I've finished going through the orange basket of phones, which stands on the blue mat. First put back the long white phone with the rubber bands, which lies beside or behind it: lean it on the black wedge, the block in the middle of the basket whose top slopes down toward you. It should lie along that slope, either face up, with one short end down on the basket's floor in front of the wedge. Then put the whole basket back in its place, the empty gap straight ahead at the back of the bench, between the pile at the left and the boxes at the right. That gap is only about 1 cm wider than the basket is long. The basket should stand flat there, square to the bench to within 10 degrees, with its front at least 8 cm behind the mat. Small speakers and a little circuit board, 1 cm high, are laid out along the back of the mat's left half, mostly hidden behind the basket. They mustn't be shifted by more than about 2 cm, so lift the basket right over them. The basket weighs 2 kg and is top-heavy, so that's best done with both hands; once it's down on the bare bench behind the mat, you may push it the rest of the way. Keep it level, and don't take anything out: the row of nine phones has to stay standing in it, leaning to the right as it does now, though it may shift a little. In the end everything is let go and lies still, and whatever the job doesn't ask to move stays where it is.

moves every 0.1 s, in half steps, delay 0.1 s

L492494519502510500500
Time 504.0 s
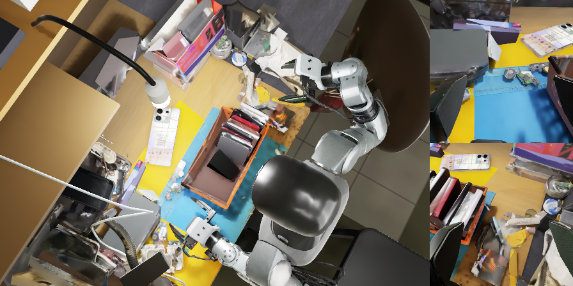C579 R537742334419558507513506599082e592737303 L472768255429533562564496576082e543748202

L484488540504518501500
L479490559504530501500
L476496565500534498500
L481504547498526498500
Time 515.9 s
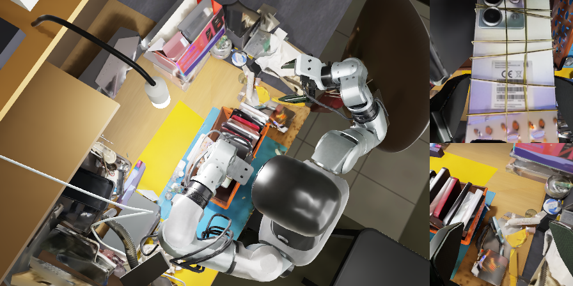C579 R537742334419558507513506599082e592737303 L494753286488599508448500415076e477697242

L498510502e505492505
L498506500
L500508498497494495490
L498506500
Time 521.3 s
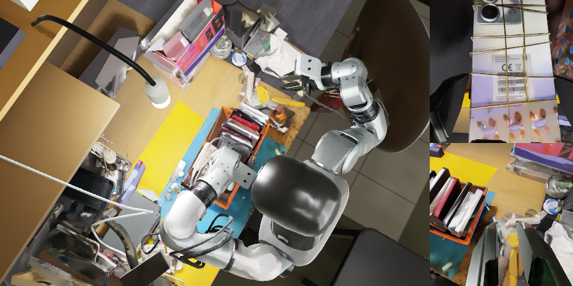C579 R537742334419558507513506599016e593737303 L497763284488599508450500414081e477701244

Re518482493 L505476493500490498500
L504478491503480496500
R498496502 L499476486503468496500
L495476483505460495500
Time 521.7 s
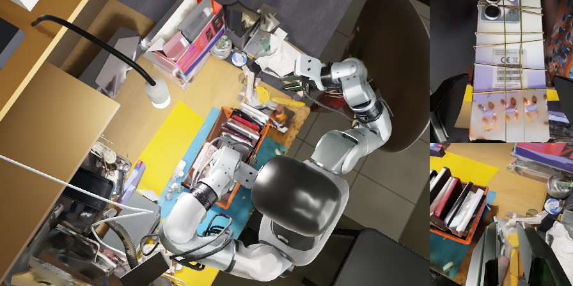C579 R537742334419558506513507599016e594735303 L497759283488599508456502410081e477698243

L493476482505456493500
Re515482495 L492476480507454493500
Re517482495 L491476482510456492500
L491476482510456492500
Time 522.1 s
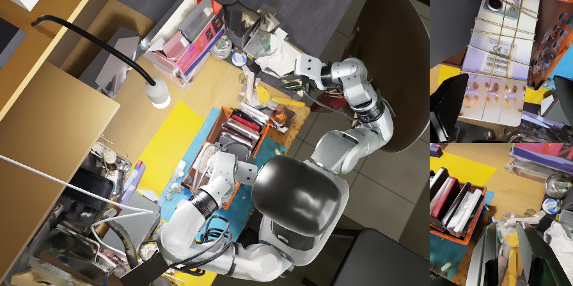C579 R538742335419559507513506599016e595734302 L496755280490599509480507402081e476697239

L491478482512458490500
L491478482512458490500
L491480482514458488500
L491480484514458488500
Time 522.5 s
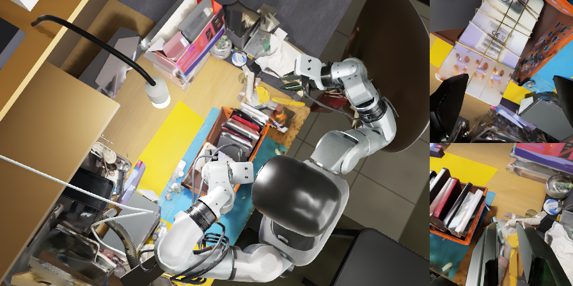C579 R537742334419558507513506599016e596733302 L493750277492599514506515401081e475696233

L489482484516460489500
L488480486516460489500
Re509490498 L487482485519462487500
Re509488498 L487482485519462485500
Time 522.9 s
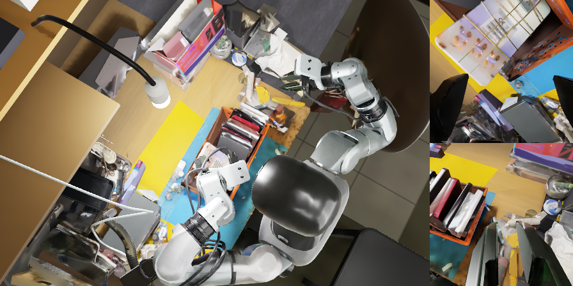C579 R537742335419558507513506599016e596733302 L491747275495597523532523408081e474698227

L486484487521462486500
L485486491521464486500
L483488491523464486500
L481490492523464486500
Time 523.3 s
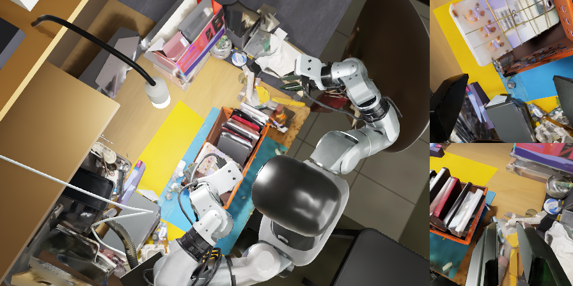C579 R537742334419558507513506599016e597732302 L488745272497594534555530422081e474702220

L483492495523466486500e508510459
L482494497523466488500e512504456
L484500497523466484500
L488508498524466482500
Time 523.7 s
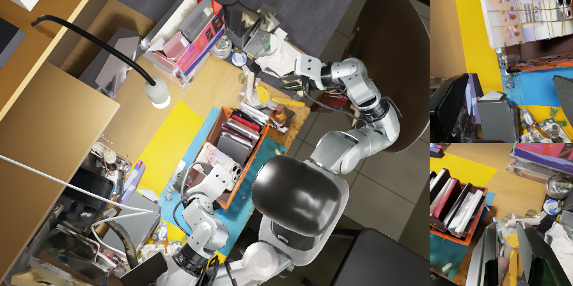C579 R537742334419558507513506599016e597732302 L484743271494589546572535441081e475705212

L484510499523464484500
L483508503525464486500
L481512503525464486500
Re507490497 L481516503523464486500
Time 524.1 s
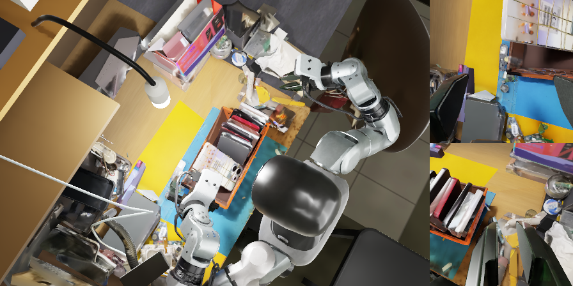C579 R537742334419558507513506599016e597731301 L481746270491582556586535463081e478708205

R499510496505492495500e511486494 L483518505523464486500
R496518491510484492500 L484520507525462488500
R492528486514478488500 L487520506522464490500
R495532485519476487500 L489518506518468491500
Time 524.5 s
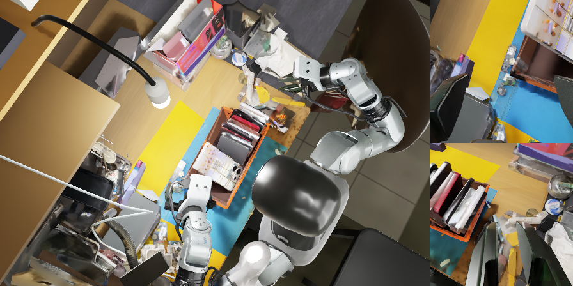C579 R537743334420560505508503600016e599729301 L477750270482575563594531489081e481711200

R495528483516476489500 L491516504516474493500
R495528481518474489500 L494522501514474492500
R496528479518472489500 L494524499514472490500
R497524481516476491500 L496520499512476492500
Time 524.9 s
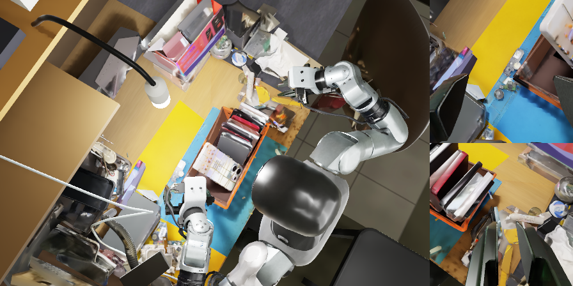C579 R537748331424565500494492600016e600728299 L475753271474570567596528509081e482714198

R498522477516474491500 L498518502514474492500
R499524475516472491500 L498522502514472492500
R501522476514474492500 L500520500512474492500
R501522476514474492500e510488492 L500518500512476492500
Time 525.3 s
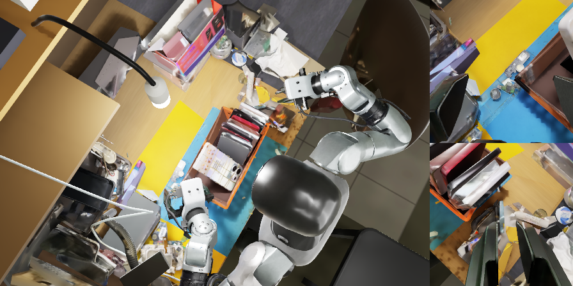C579 R537752328428570495478484596016e601727298 L474757271465566567594522527081e483718197

R503524474516474493500e510486492 L498518500512474492500
R502522476514474492500 L500520498512476492500
R502520478513474494500 L500518498512474492500
R504522476513472494500 L499518496511472494500
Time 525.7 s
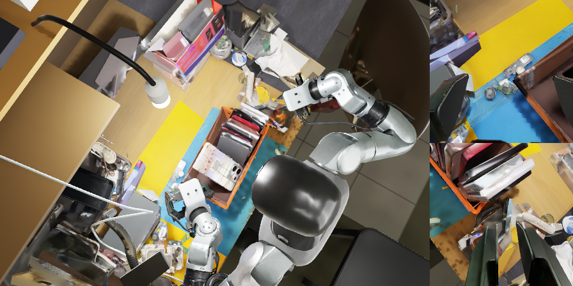C579 R537755324432573491463477590016e603725296 L473759271458563566589516542081e484723197

R507524475513474494500 L501516496511474494500
R505524474511472494500 L501514496510474492500
R505522474511472496500 L503514496510474492500
R504522476511472496500 L505514497510474492500
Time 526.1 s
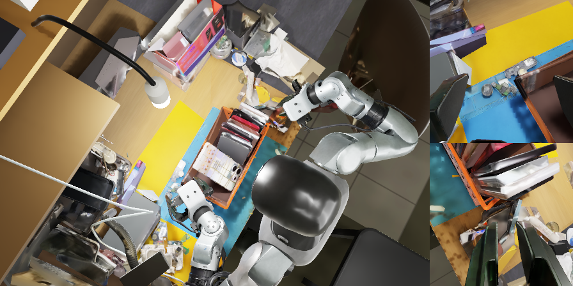C579 R538759321437576486448471581016e603725296 L472762271450560563582509557081e486728197

R503514482507482497500 L505512495505482495500
R501514484504482499500 L505510495505484493500
R501514482506480499500 L507510493508482491500
R501516482508476500500 L509512496508478491500
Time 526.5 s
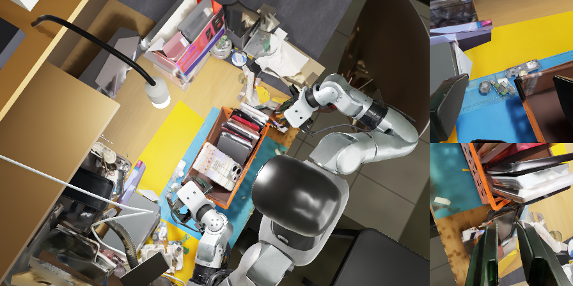C579 R538761318439578483439468572016e603725296 L472763270444558559574503567081e488733198

R499512484506480499500 L507508495507482493500
R499512486504480499500 L507508495505484493500
R497510485504480501500 L507508493505484493500
R497510485506480501500 L511508496508484491500
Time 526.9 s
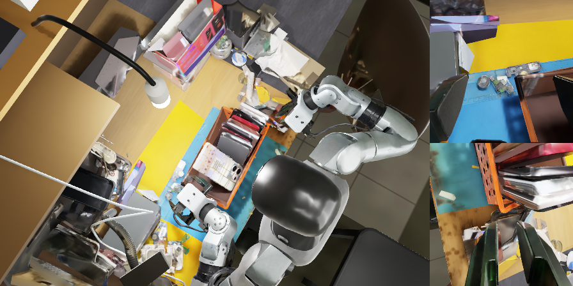C579 R538763316442579479430465563016e603725296 L472764270439558555566497575081e490737199

R497510485506482501500 L511508496506484491500
R496508487504484501500 L509506496505488493500
R496508489504486503500 L509506498503490494500
R496508491502490502500 L509506496501492494500
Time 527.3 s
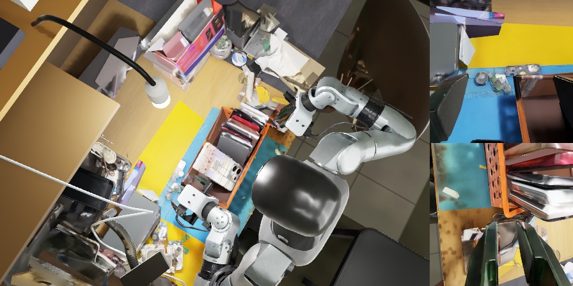C579 R538764315444580476424463554016e602725297 L473764269436558551558492581081e492741200

R494508491502492502500 L511506498503494494500
R494506491502492502500 L511506496503494494500
R494506491502492500500 L513506498503494494500
R494506491502492500500 L513506498503494494500
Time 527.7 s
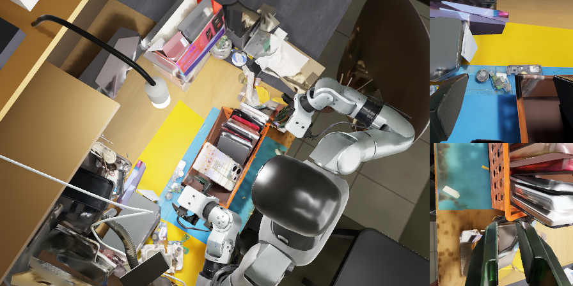C579 R537766314445580475422461549016e602726298 L473765269435558549554490584081e493742201

R494508491502492502500 L513506498501494494500
R494508491502490502500 L511508496501494492500
R494508491502490502500 L511506498503494493500
R494506491500492502500 L511506498503494493500
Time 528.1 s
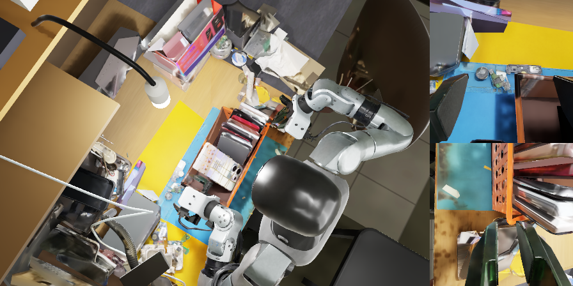C579 R537767313446580474420460545016e601726299 L473765268434559547550487586081e494744202

R494504491500494502500 L511506498503496494500
R495502493 L511504498
R497502493 L511504498
R497500495 L510502500
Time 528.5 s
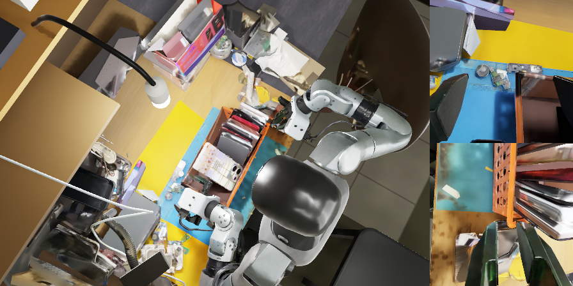C579 R536767313446580473419460543016e601727299 L473765268433559546547485587081e494744202

R497500495 L510504500
R497500495 L510504500
R497500495 L510502502
R499500496 L506500501
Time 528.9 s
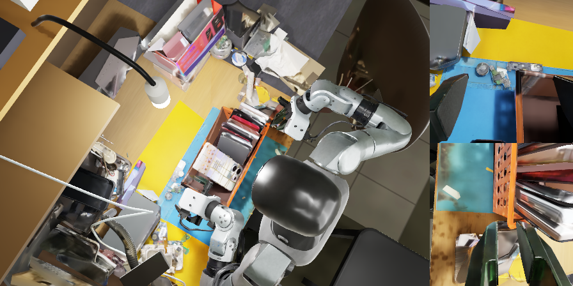C579 R536768312446580473419460542016e601727300 L474766268434559546547485587081e495745202

hold
hold
hold
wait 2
R494506499 L504504503500500502460
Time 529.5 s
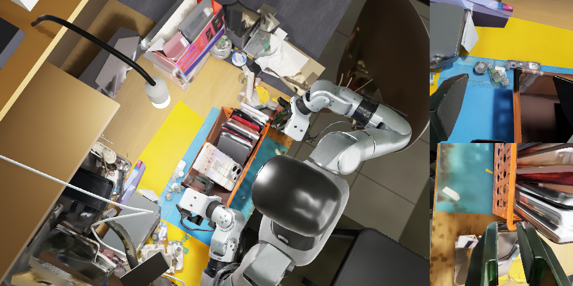C579 R536768312446579473419459542016e601727299 L474766268434560546547484587081e495745202

R488510498 L505508507500500502460
R484514497 L509514508501500504460
R487516495 L507518505499498504474
R487516495 L507518507501500504487
